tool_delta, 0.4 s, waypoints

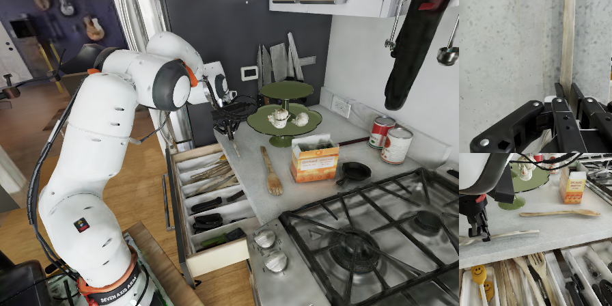R -54 561 958, 13 99 -4, -97 12 -20, 12. Camera 584, -6 56 83, 99 11 0

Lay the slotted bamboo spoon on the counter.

R509504471500500500515
